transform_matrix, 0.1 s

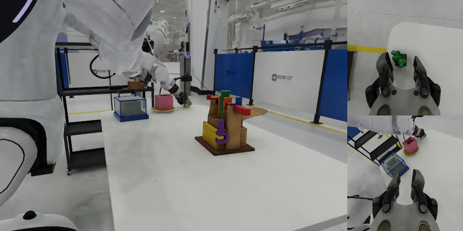R 352 110 193, 43 83 -36, 79 -54 -30, 31. L 670 425 29, 73 6 -68, 11 -99 3, 55. Camera 161 -746 267, 33 91 -24, 94 -34 0
right matrix: 0.439 0.791 0.427 0.352 0.158 -0.536 0.830 0.110 0.884 -0.297 -0.360 0.193; gripper: 0.031
left matrix: 0.672 0.114 0.732 0.670 0.101 -0.993 0.062 0.425 0.734 0.032 -0.678 0.029; gripper: 0.055

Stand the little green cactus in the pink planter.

right matrix: 0.214 0.854 0.474 0.358 0.208 -0.514 0.832 0.060 0.954 -0.080 -0.288 0.205; gripper: 0.032
left matrix: 0.670 0.118 0.733 0.670 0.105 -0.992 0.064 0.426 0.735 0.034 -0.678 0.030
